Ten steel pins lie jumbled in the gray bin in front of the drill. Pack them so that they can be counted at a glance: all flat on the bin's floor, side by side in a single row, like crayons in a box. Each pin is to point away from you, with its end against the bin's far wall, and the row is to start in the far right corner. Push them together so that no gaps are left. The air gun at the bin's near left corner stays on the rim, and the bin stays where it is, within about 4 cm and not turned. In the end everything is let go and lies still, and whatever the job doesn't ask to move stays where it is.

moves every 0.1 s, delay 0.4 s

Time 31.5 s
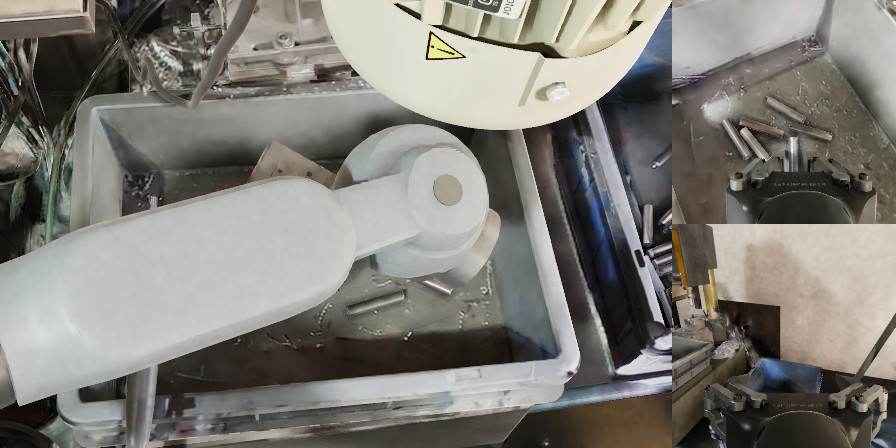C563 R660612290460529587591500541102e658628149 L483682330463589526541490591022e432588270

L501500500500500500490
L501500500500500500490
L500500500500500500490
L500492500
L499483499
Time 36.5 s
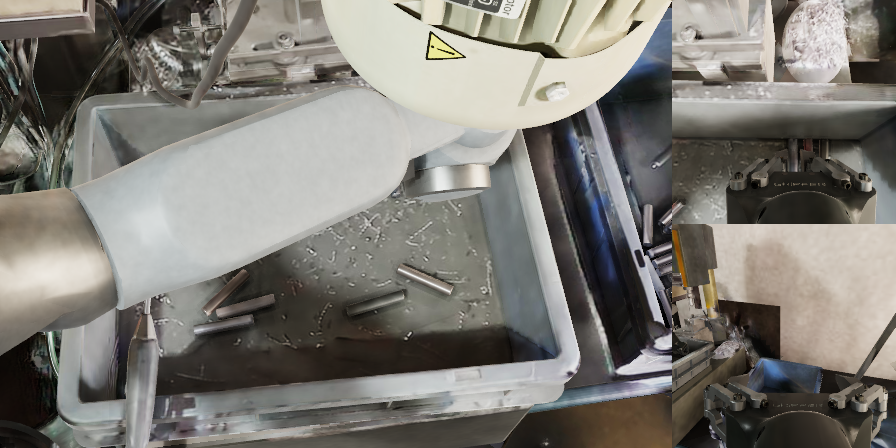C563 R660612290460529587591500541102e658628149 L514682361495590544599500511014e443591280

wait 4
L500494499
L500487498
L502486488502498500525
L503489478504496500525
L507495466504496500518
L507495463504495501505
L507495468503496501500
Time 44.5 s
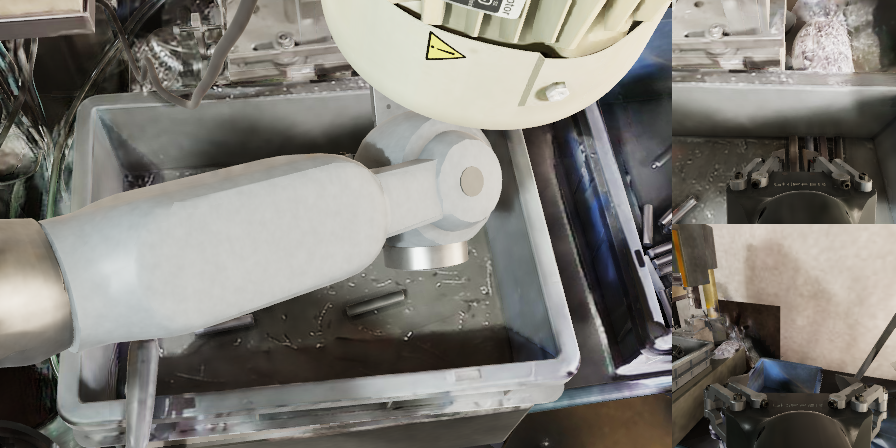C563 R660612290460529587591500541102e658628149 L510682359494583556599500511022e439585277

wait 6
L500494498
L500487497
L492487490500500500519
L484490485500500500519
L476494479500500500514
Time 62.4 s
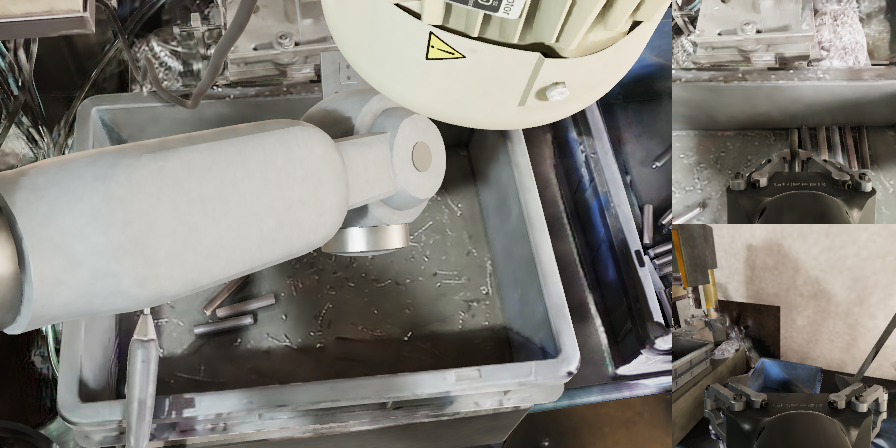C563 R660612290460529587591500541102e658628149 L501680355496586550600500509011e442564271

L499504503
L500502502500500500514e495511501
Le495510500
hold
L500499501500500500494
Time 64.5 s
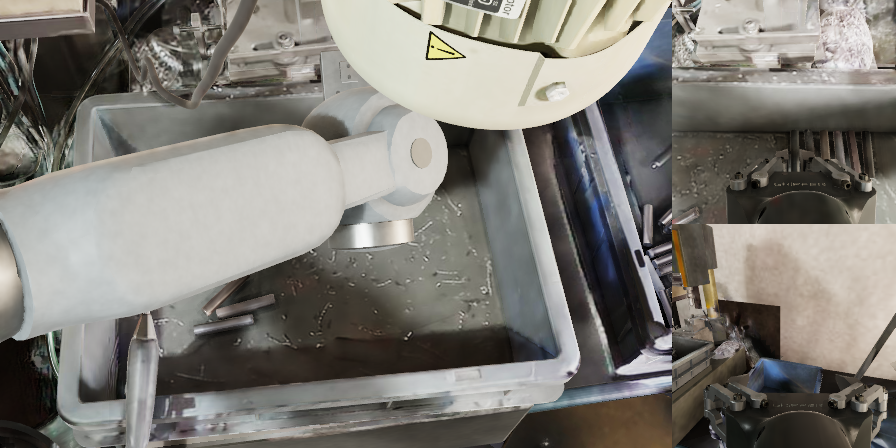C563 R660612290460529587591500541102e658628149 L501680356494586550599500511015e438572272

L486497483501482500500
L484498482501482500500
L486498484501482500500e495515501
L485499483501482500500e495518501
L485500484501482500500
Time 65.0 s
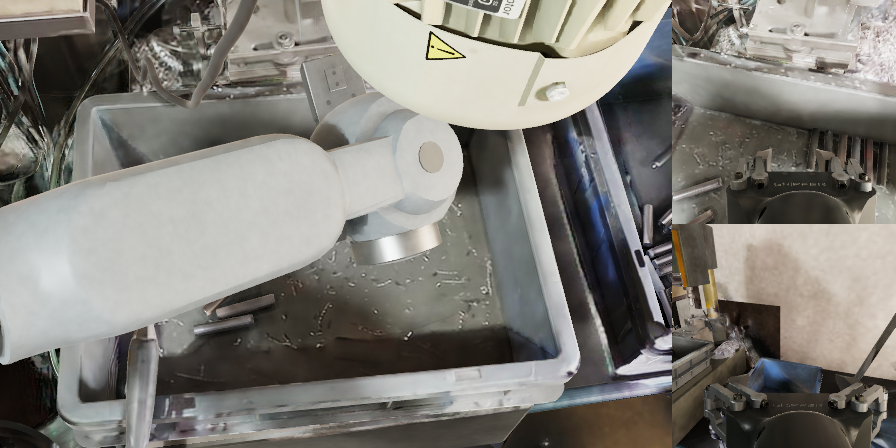C563 R660612290460529587591500541102e658628149 L493677351480585548593500537054e436575271

L484499484501482501500
L484501484501482501500
L485502484501482500500
L485502485500483500500e501506502
L487502488500486501500e501506503
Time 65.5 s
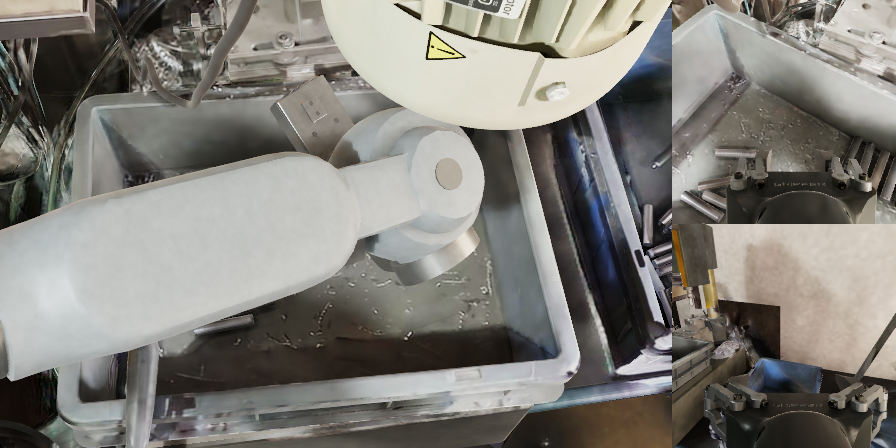C563 R660612290460529587591500541102e658628149 L483676343464584541575500566054e435579271

L490501492501489501500
L495501495500494500500
L496501496500495500500
L494502495500494501500
L494502495500494501500
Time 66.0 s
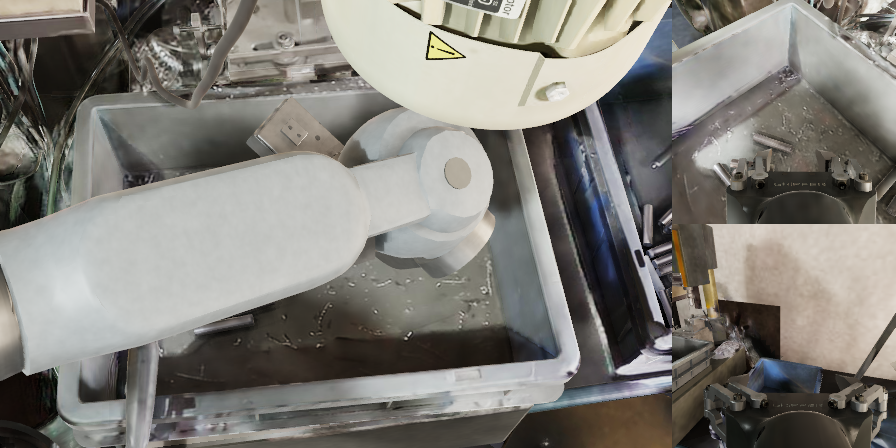C563 R660612290460529587591500541102e658628149 L477677336454583531556500583054e436580272

L495501496500495501500
L495500497501495500500
L495500496500496500500
L495501495500496500500
L496500497500496501500
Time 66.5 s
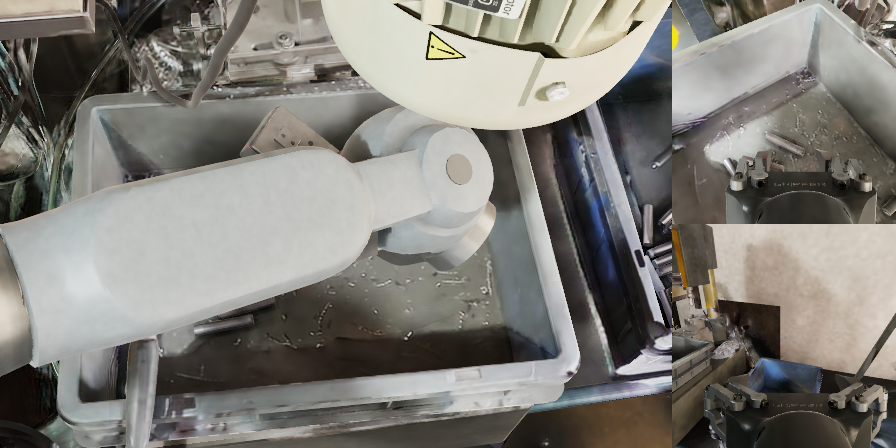C563 R660612290460529587591500541102e658628149 L474677334450583526546500589054e437579273

L498500499
hold
hold
hold
hold
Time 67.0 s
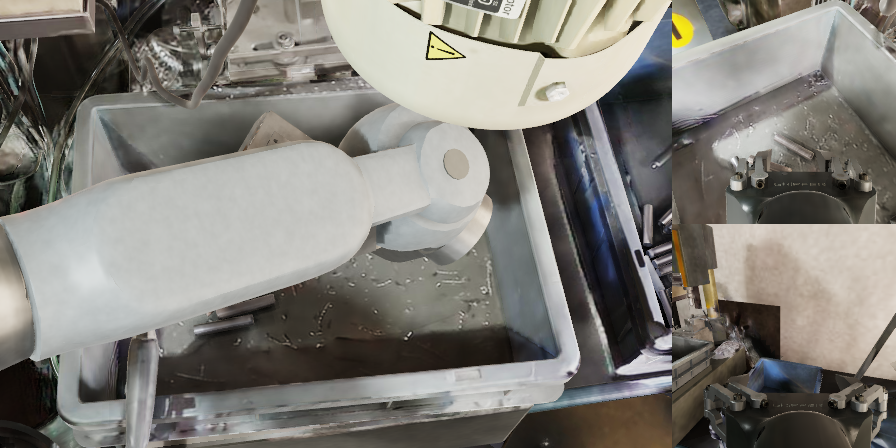C563 R660612290460529587591500541102e658628149 L472677333448583523541500591054e438578273

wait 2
L497505501
L493510503
L492512503
L493510503e493515498
L497506502e493514498
L499504499
L501501501500501499460
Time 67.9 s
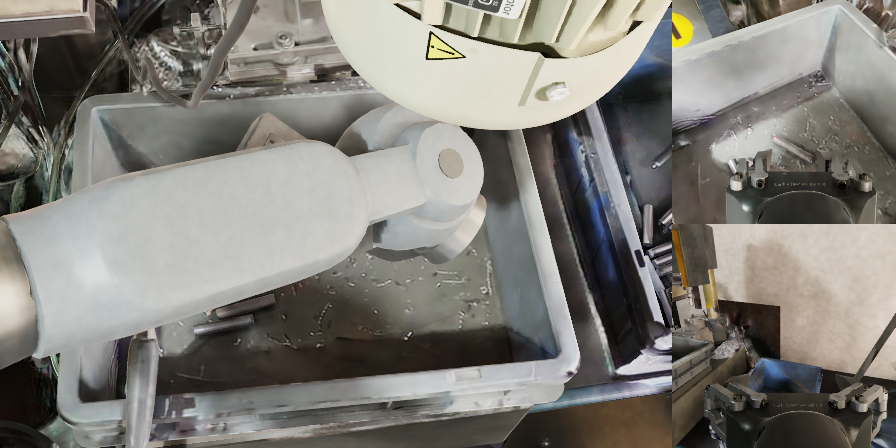C563 R660612290460529587591500541102e658628149 L470680333448583522540500592054e438579274

L500500501500501500460
L500500501501500500460
L501500500501500500474
L501500499500500500487
L500500500500500500490
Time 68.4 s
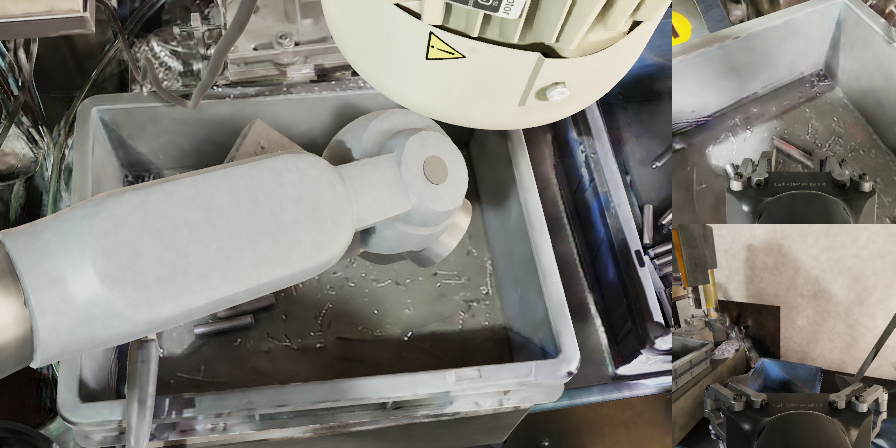C563 R660612290460529587591500541102e658628149 L469682334448583522540500591026e436582273

L500500500500500500490
L500500500500500500490
L500492500
L500483500
L500486501
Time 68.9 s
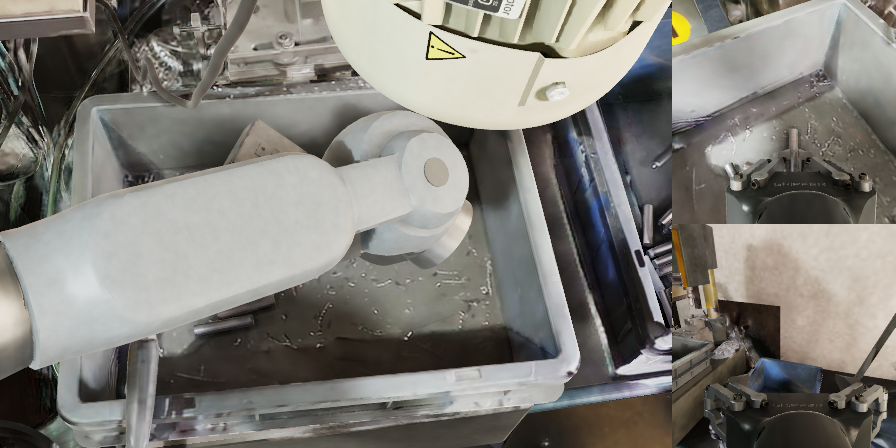C563 R660612290460529587591500541102e658628149 L469682334448582523540500592011e436581273

L500495500
L500501498
hold
hold
L504499502500505500490
L509499506500510500490
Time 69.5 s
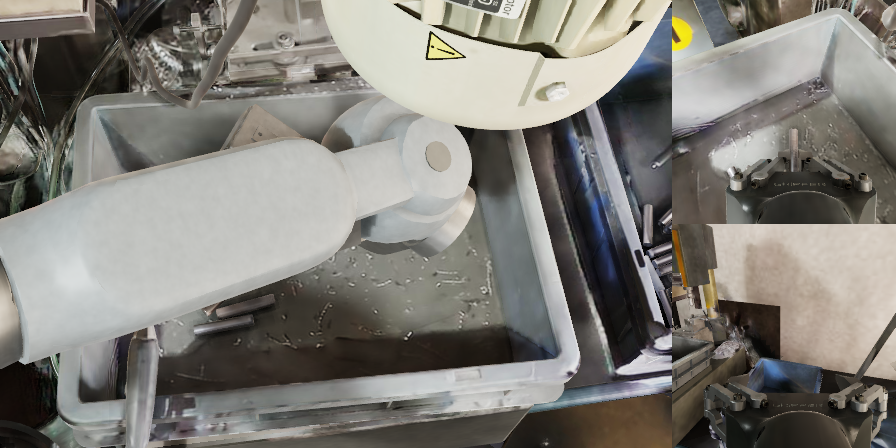C563 R660612290460529587591500541102e658628149 L469678334448582523540500592011e436579272

L514497511500515500490
L517496514500517500490
L519495515501518499490e494505496
L519495515501519499490e493506495
L519498513500519500490
L520498513500519500490
L519498513501519499490
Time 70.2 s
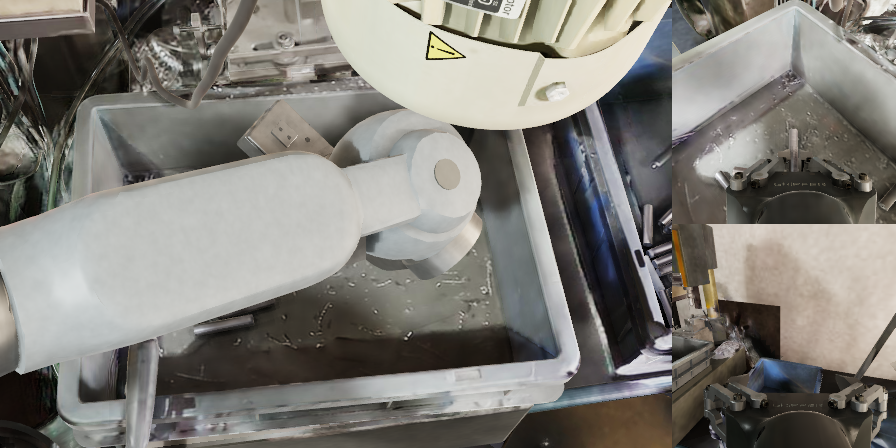C563 R660612290460529587591500541102e658628149 L476677339456582535563500578011e435579271

L518498514501518499490
L517500513500518500490
L518500514500519500490
L515502515501518500490
L513503515501516500490e494509496
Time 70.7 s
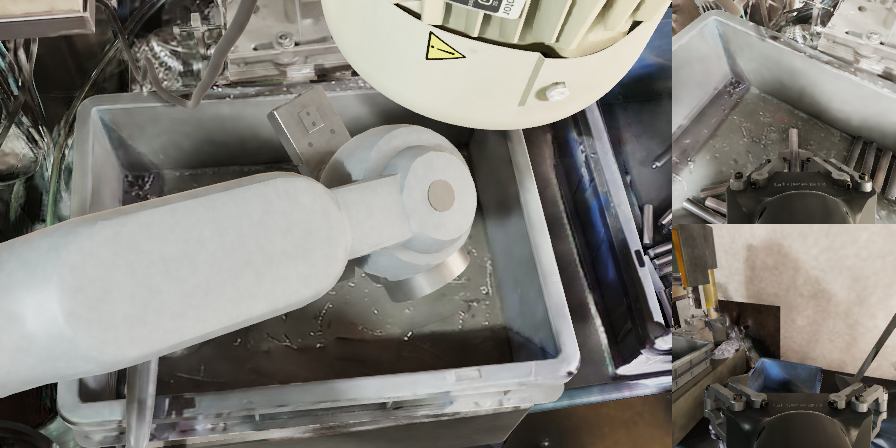C563 R660612290460529587591500541102e658628149 L485676345469583547584500555011e433580269

L507503509500510500490e495510498
L506504509500508499490
L507504511501508500490
L504505509500507500490
L504505507500506500490
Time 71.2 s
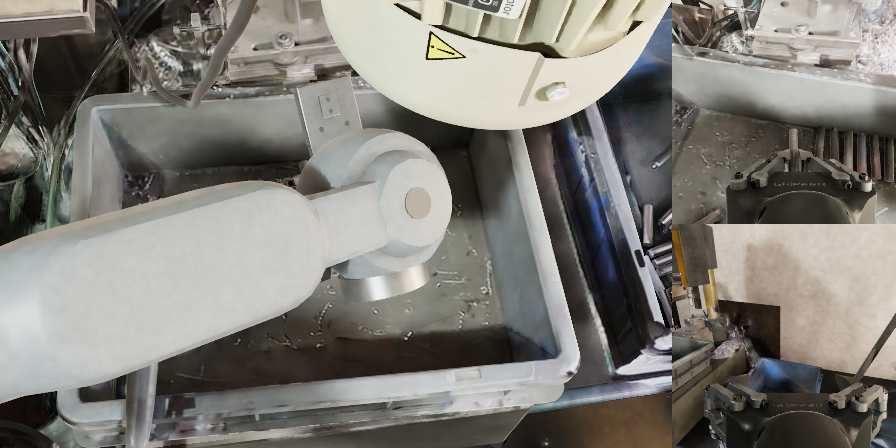C563 R660612290460529587591500541102e658628149 L493678351485583554596501526011e431581268

L502503507500505500490
L501503504500503500490
L499503504
L499505503
L499506504
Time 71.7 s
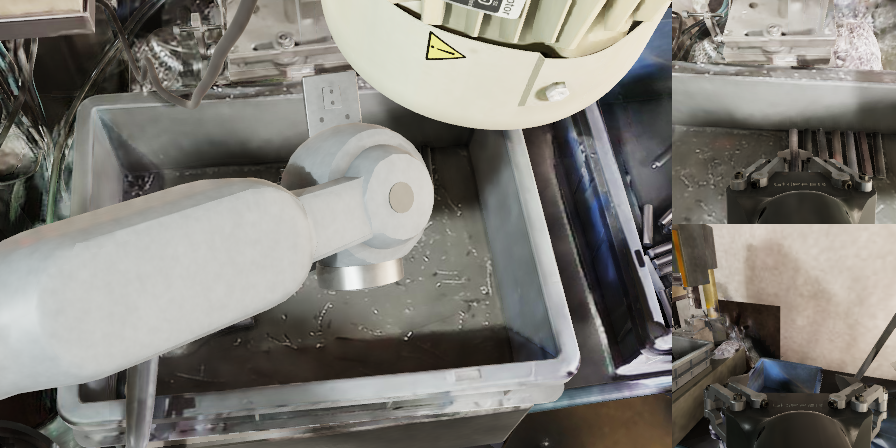C563 R660612290460529587591500541102e658628149 L497680355493583556599500512011e430583267

L500505503
L499502503500500500514
L499500502
hold
L500500501501500500494
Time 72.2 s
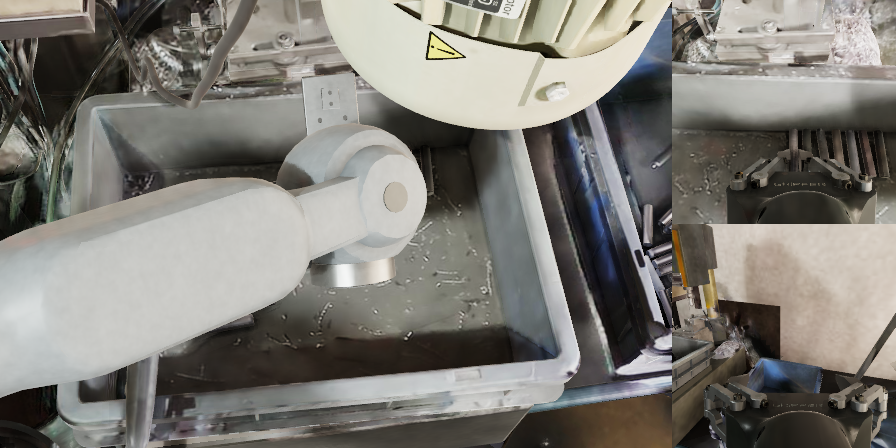C563 R660612290460529587591500541102e658628149 L497682356493583556599500511011e430583268

L500500501501500500491
L501501500500500500493
hold
hold
hold
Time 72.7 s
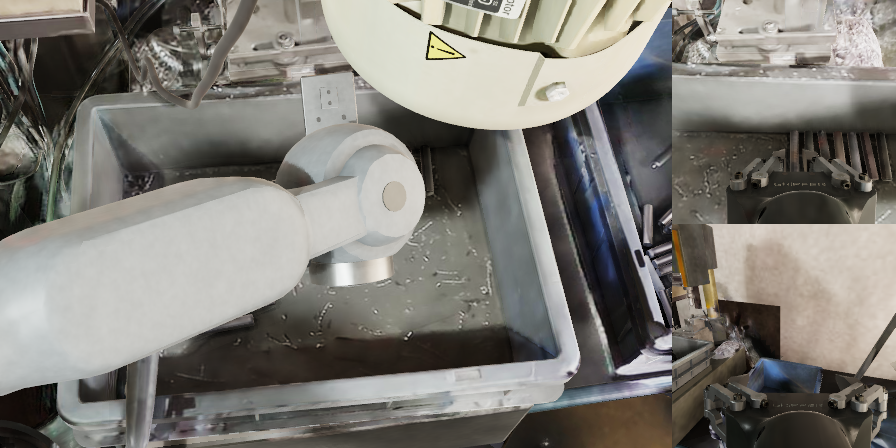C563 R660612290460529587591500541102e658628149 L496682357493582556599500512016e431584268

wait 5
L500493499
L500486497
L492485488500499500540
L485489478499497499540
L480495471498496499531
L480496469498497500512
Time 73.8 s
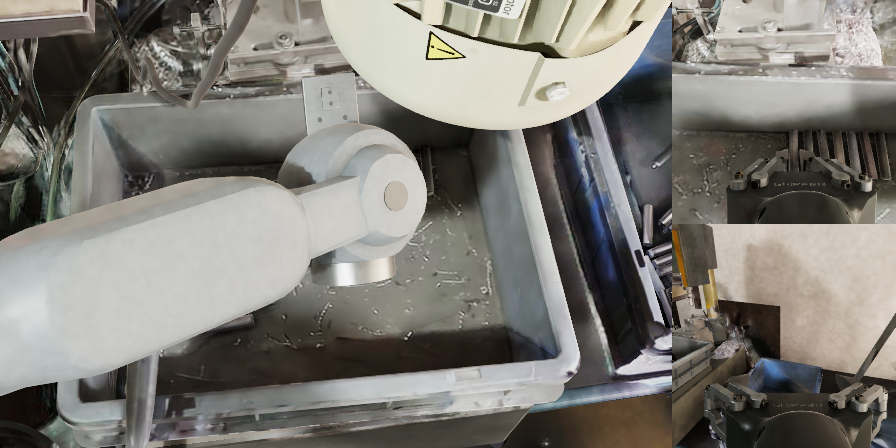C563 R660612290460529587591500541102e658628149 L496681356493583556599500512015e430583267

L480496468498497500500
L480497468498496500500
L480499468498496500500
L482500471498497500500
L489500481
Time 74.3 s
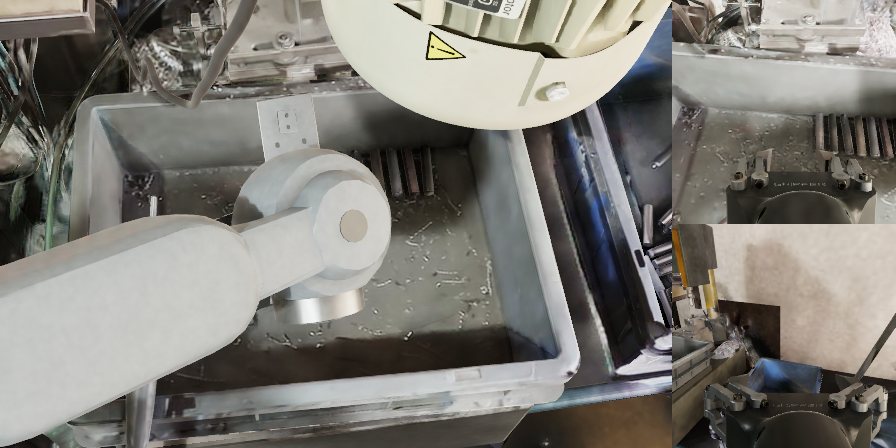C563 R660612290460529587591500541102e658628149 L488677345490584554598500518054e422583257

L491500485500498500500
L490501485500498500500
L490501485499498500500
L492500488
L494500491
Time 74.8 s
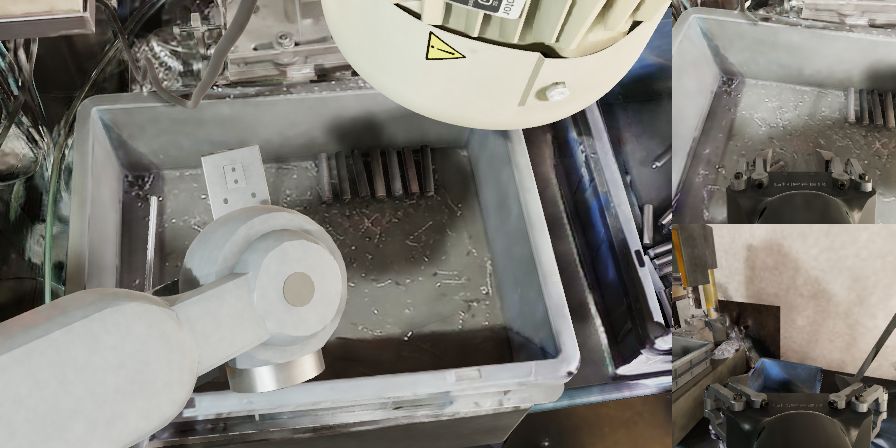C563 R660612290460529587591500541102e658628149 L479677332487585551597500524055e415585245

L494501492500499500500
L495500494
L496500495
L496500495
L496500495499499500500
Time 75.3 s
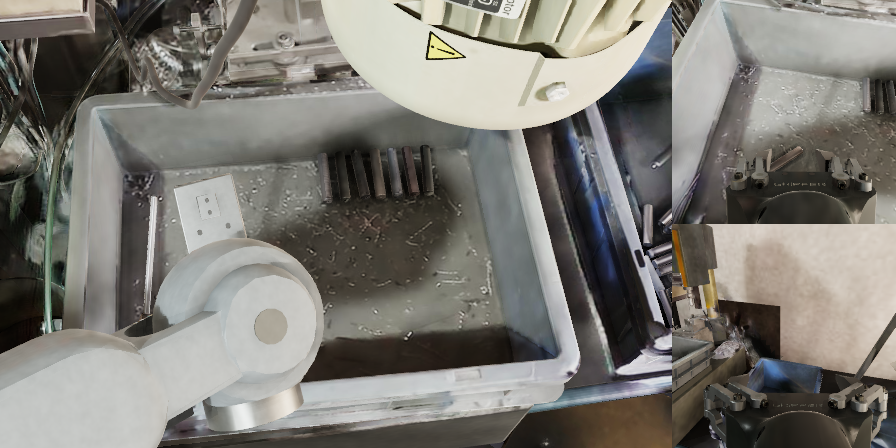C563 R660612290460529587591500541102e658628149 L475677326487586549596500526055e412587239

L496499495
L498499497
hold
hold
hold
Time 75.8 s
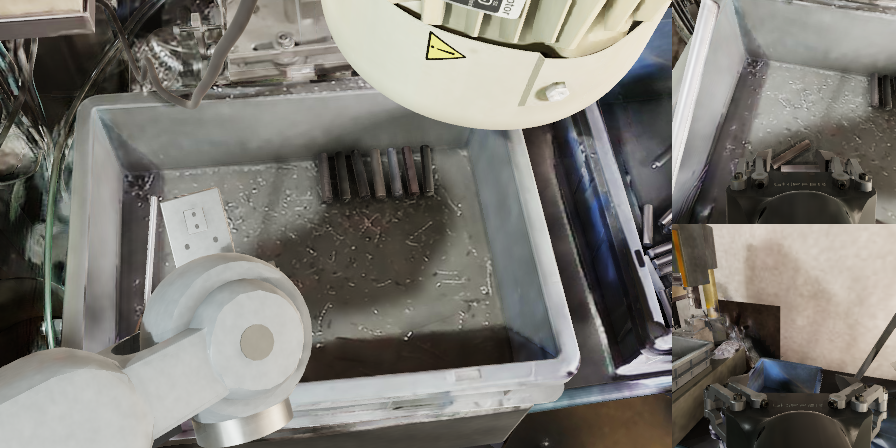C563 R660612290460529587591500541102e658628149 L473678324486586549596500528055e411588236

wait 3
L500504501
L500509502
L500512502
L499511502
L500507501
L500504500
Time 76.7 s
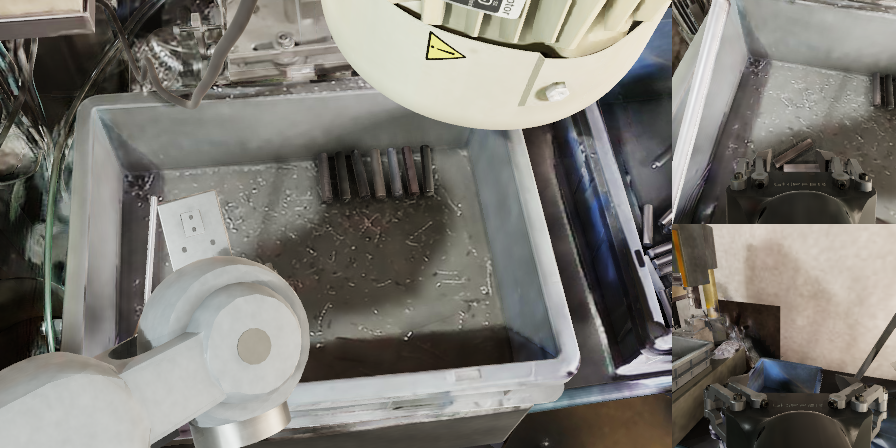C563 R660612290460529587591500541102e658628149 L473678324486586549596500528055e411589236

L500502501500500500460
L500502501500500500460
L501501501500500500460
L501501500500500500474
L500501500500500500487
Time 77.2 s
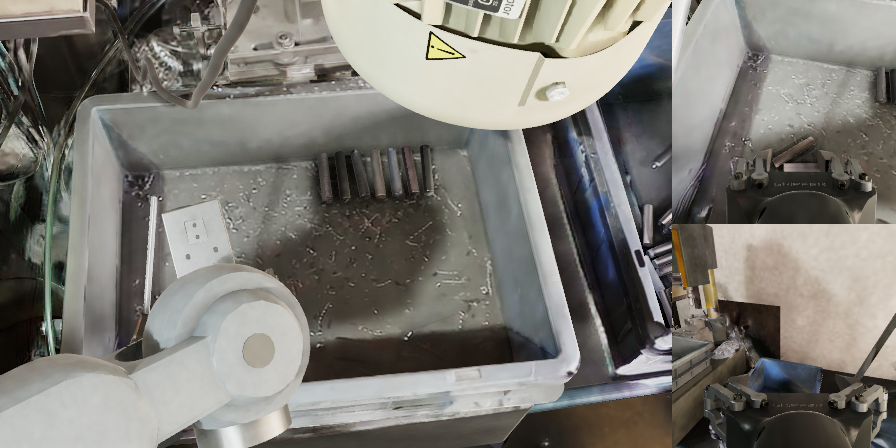C563 R660612290460529587591500541102e658628149 L472682324486586548596500528050e411589237

L500500500500500500490
L500500500500500500490
L500500500500500500490
L500492500
L500483500
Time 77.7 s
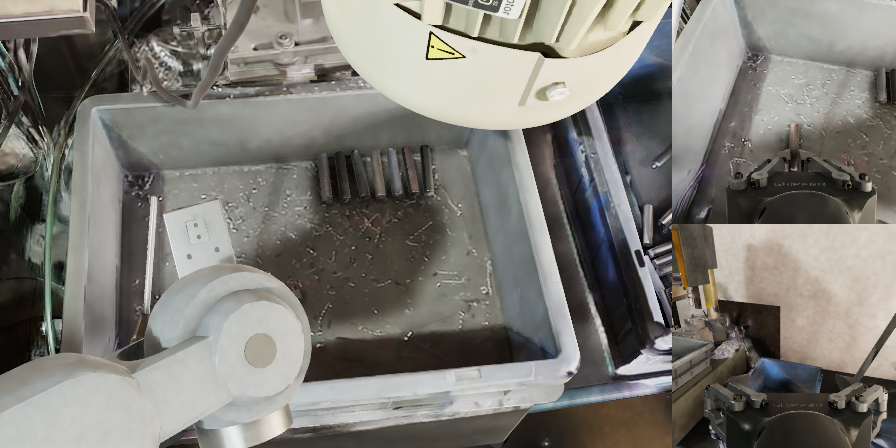C563 R660612290460529587591500541102e658628149 L473682324486586549596500528011e412589237

L500485501
L501493502
hold
hold
hold
hold
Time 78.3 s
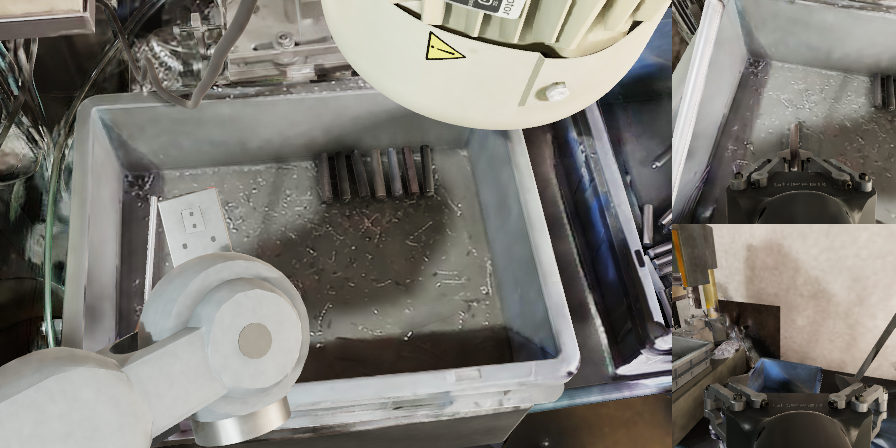C563 R660612290460529587591500541102e658628149 L473678324486586549596500528011e412587239

L508497509500502502490
L515495519499503503490
L520494528499504504490
L519495531500503505490
L518496528500503505490
L518498527499503504490
L519499529499504505490
L518500529500503504490
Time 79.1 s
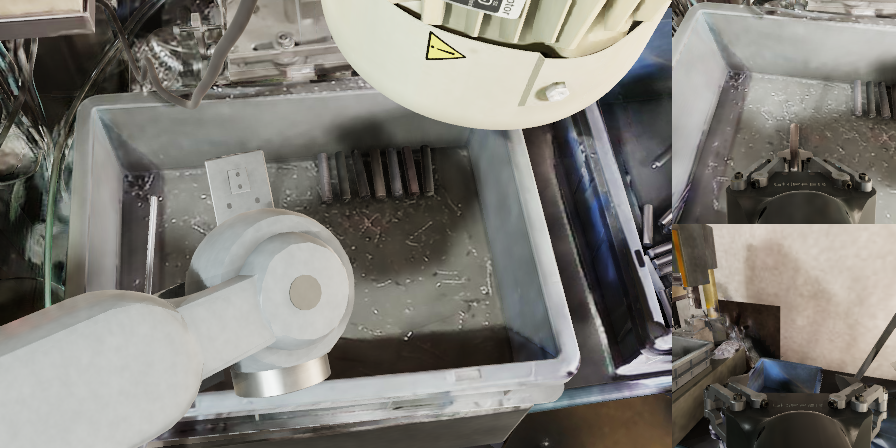C563 R660612290460529587591500541102e658628149 L480676333484586548597506522011e418583250

L513503525500502503490
L509506520500502503490
L507507517500502503490
L506506514
L504504512500501501490
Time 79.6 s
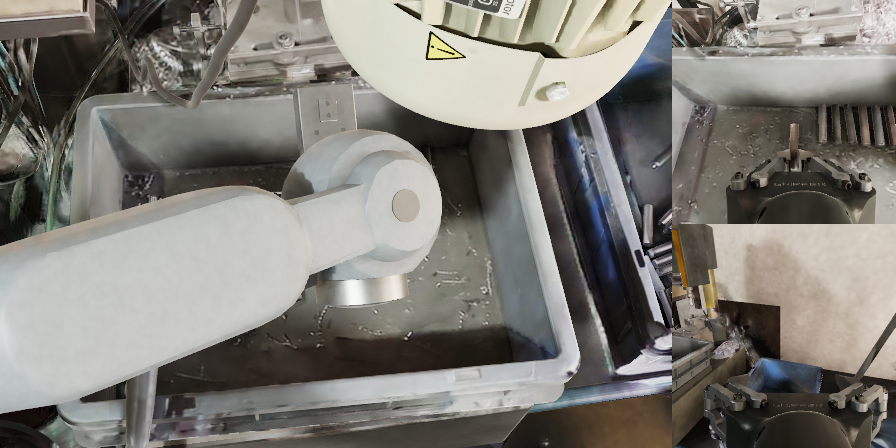C563 R660612290460529587591500541102e658628149 L489676345481586548598513517011e429579265

L503503510
L502502509500501501490
L502502507
L501503505
L500504504
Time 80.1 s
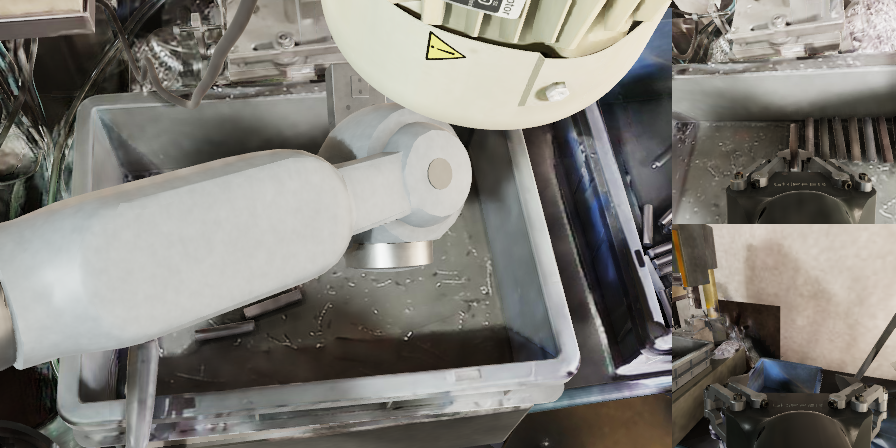C563 R660612290460529587591500541102e658628149 L492679351479585548598516514011e435579272

L499505503
L499505503
L499503502500500501514
Le499505500
Le498505499
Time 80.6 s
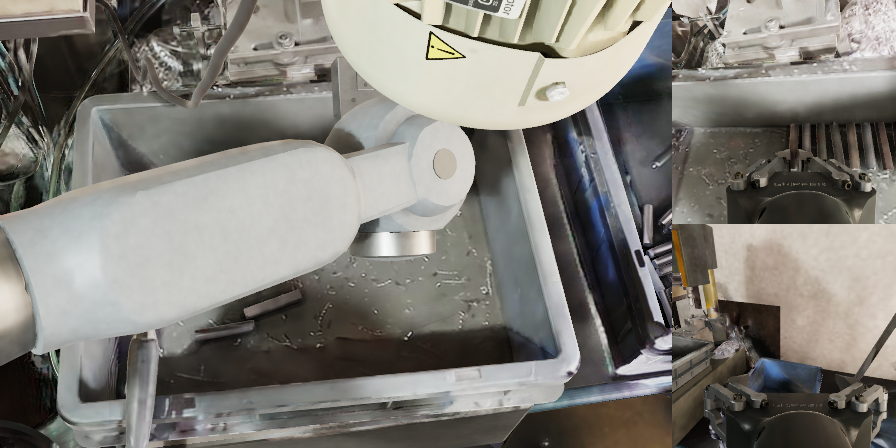C563 R660612290460529587591500541102e658628149 L493681354479585548598517513011e437580274

L499500500500500500494
L499500501500500500491
L499500501500500500493
hold
hold
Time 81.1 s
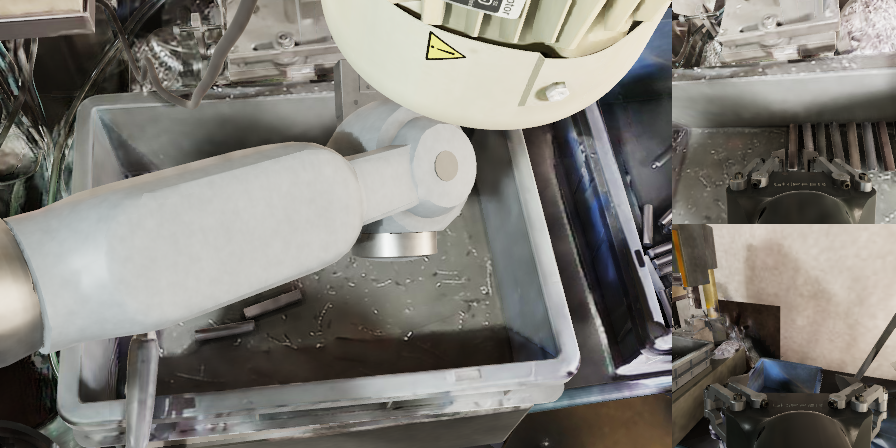C563 R660612290460529587591500541102e658628149 L493682354478585548598518513021e437582274

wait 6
L501494498
L502488497
L499488491500496499524
L494493485501492499524
L489496476500487499518
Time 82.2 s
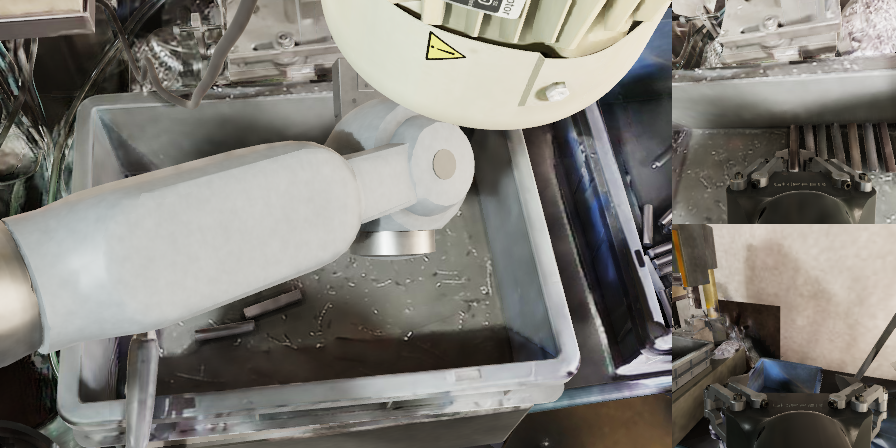C563 R660612290460529587591500541102e658628149 L492682354478585548598518513015e437582274

L487496470500484498505
L486495470501484498500
L486496469500484499500
L487497468500484499500
L486497469501483498500
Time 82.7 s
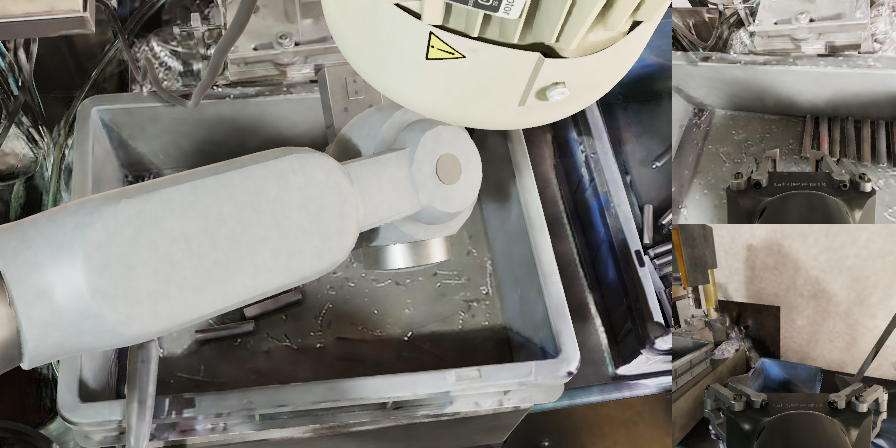C563 R660612290460529587591500541102e658628149 L488677346471585544594516531038e435581271

L485499468500483498500e495493493
L486499470500484499500e497491494
L485500472501485500500
L487502474500487499500
L490502479500490499500
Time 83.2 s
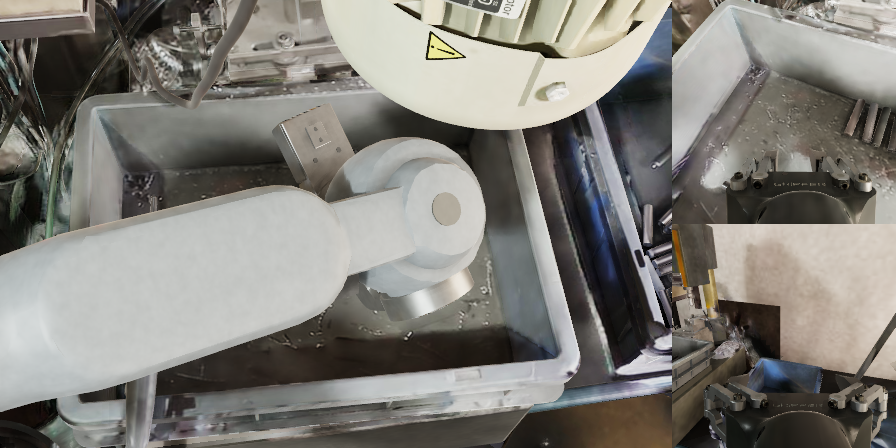C563 R660612290460529587591500541102e658628149 L481676332462585536582513556038e431581268

L495501488500494500500
L496502489499495500500
L495502489500495500500
L494501489500495500500
L495501490500496500500
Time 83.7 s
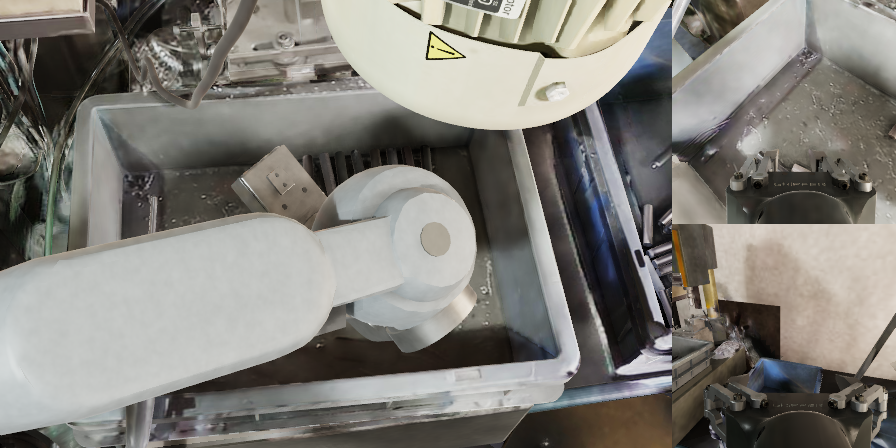C563 R660612290460529587591500541102e658628149 L475676321456586527567511573038e429578265

L496501492500496500500
L497501492499497500500
L497501493499497500500
L497501493500497500500
L497501493500497500500
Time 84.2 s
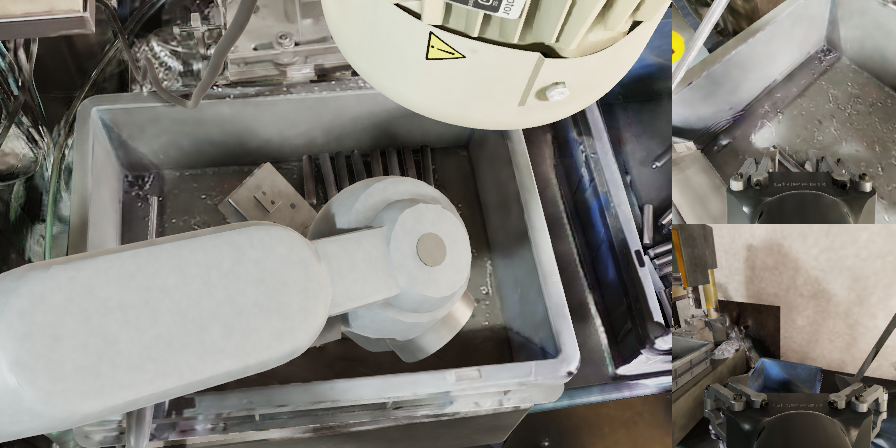C563 R660612290460529587591500541102e658628149 L472677317455586524561510579038e429576264

L498501494
L499500497
L500500497
L500500498
L499501498
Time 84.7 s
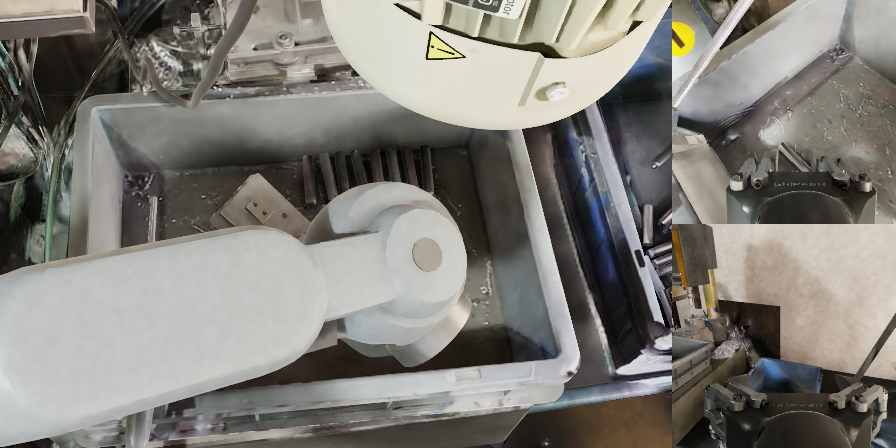C563 R660612290460529587591500541102e658628149 L471677315454586522557510582038e429575263

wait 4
L499505499
L498509500
L498511500
L498510501
L498507502
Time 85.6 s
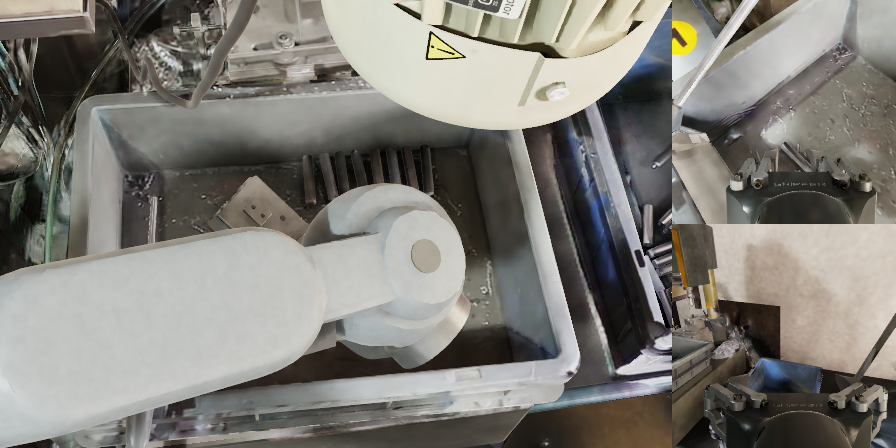C563 R660612290460529587591500541102e658628149 L471677314454586521557510582038e429575263

L499504502
L499502502500500500488
L499501502500500500488
L500501502501500500478
L500501502501500500484e498507501
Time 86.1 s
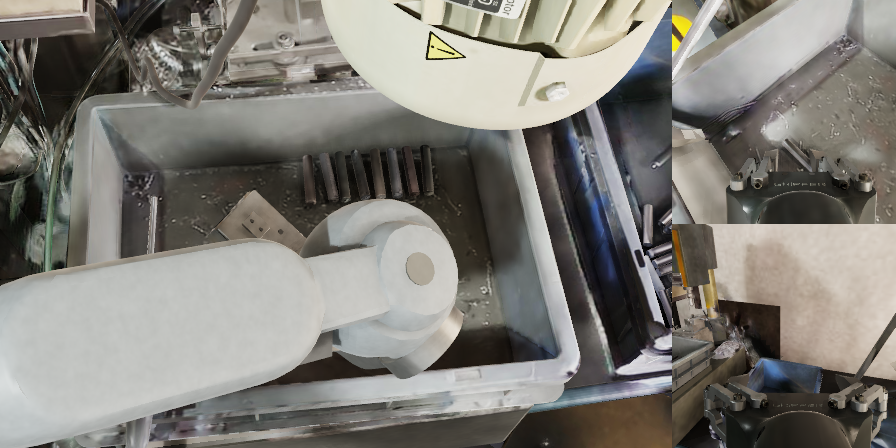C563 R660612290460529587591500541102e658628149 L470681313454586521557510582038e429577264

L500501501500500500477e498507500
L500501499499500500484
L500500501500500500490
L500500501500500500490
L500500501500500500490
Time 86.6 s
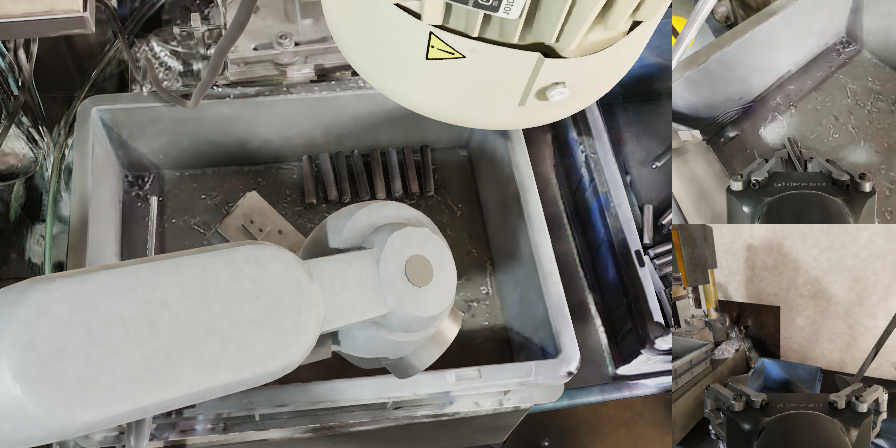C563 R660612290460529587591500541102e658628149 L470682314453586522557510582014e429578264

L501491501
L501483501
L502486502
L500495501
L499501498
hold
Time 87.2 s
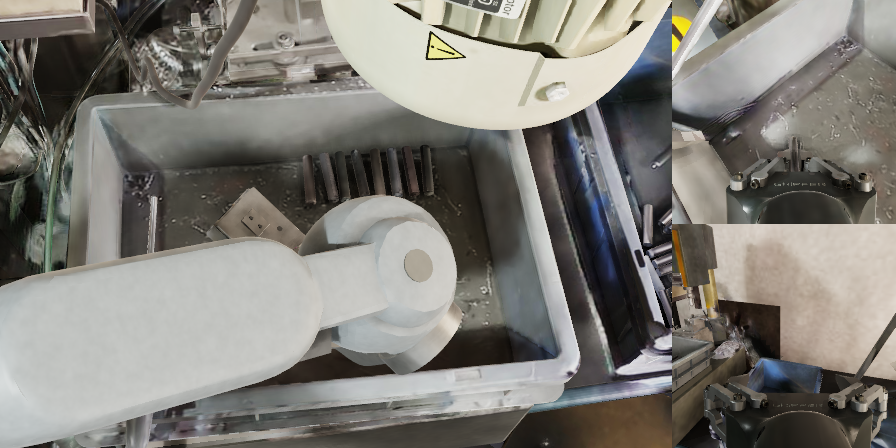C563 R660612290460529587591500541102e658628149 L470680314453586521556511582011e428578264

hold
L503499507500505501490
L507498515500509501490
L511497526500514501490
L513496532499517501490
L515496534500518501490
L515496534500517500490
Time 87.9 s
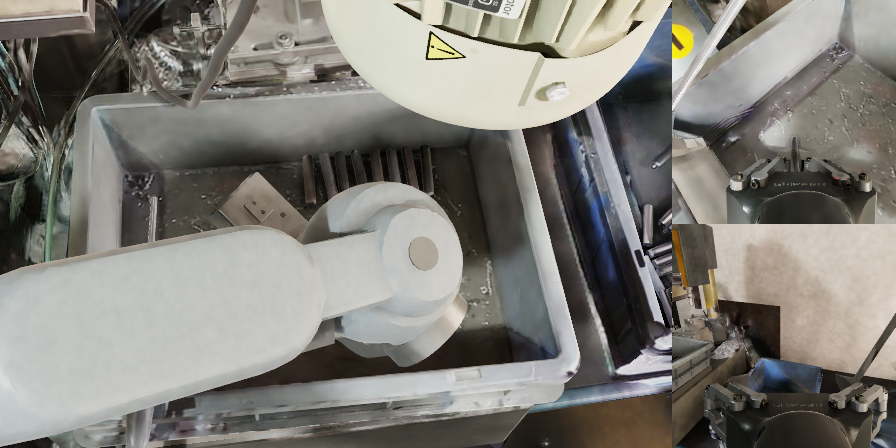C563 R660612290460529587591500541102e658628149 L471677316454586523560511579011e429575264

L515497533500517501490
L515497535500517501490
L515499534500518501490
L513500535500517501490e503506505
L512502533500517501490e503508506
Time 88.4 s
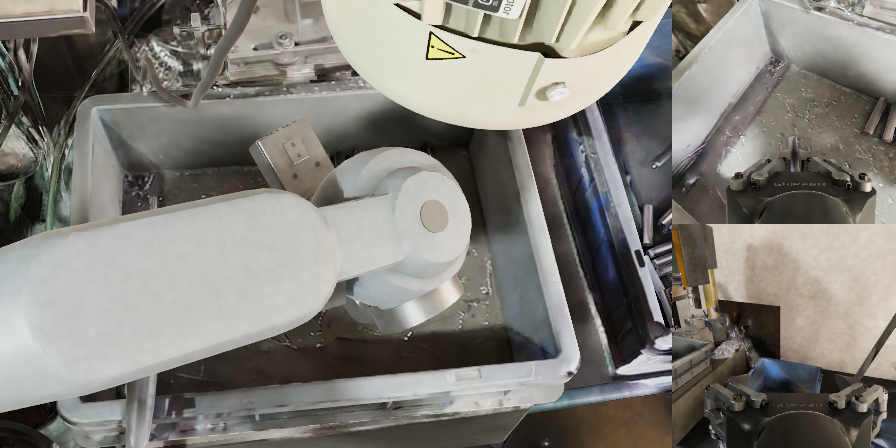C563 R660612290460529587591500541102e658628149 L478676330461586534581514557011e432574266

L511503530500515501490
L507501521500510501490
L505504517500507500490
L503506516500507500490
L502506514500507501490
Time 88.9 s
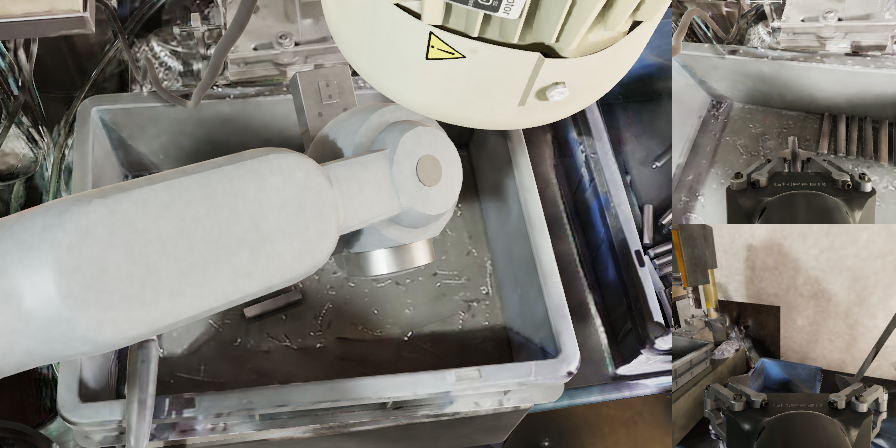C563 R660612290460529587591500541102e658628149 L486677348473585545595516525011e434576269

L501505512501506501490e498510502
L502504509500504500490e497511501
L502503507500503499490
L502500508
L500503505
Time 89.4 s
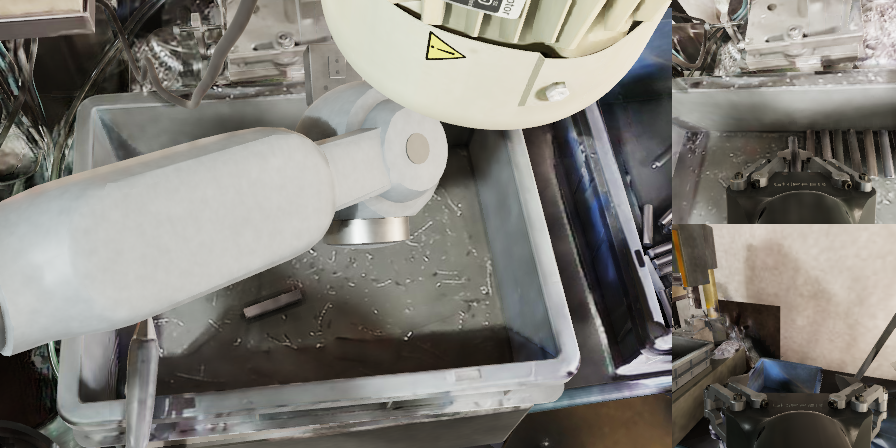C563 R660612290460529587591500541102e658628149 L487678355478585548598517514011e435576271

L499504504
L499505503
L499504503
L500503502500501501514
hold
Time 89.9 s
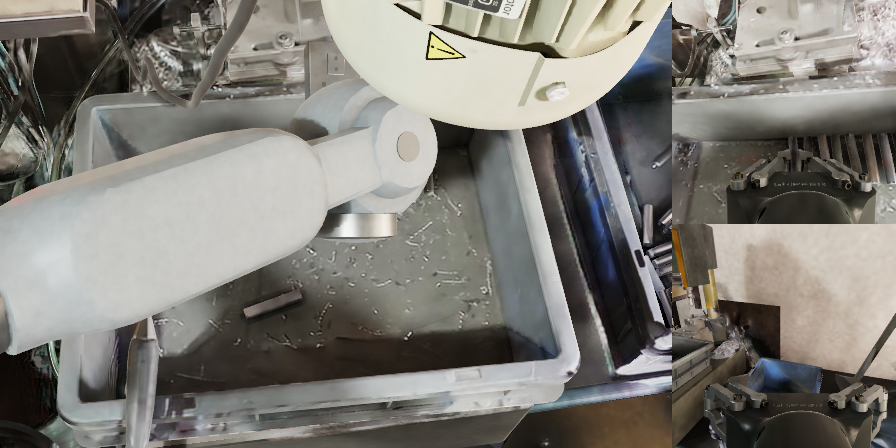C563 R660612290460529587591500541102e658628149 L488681357480585549598517510011e435579271

hold
L499501500500500500494
L499501500500500500491
L500500500500500500493
L500500500
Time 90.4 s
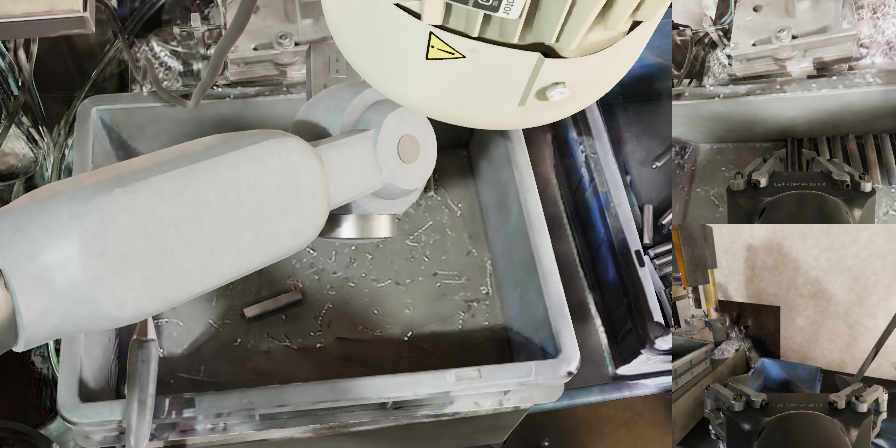C563 R660612290460529587591500541102e658628149 L488682358480585549598518509022e435580272

hold
hold
hold
hold
hold
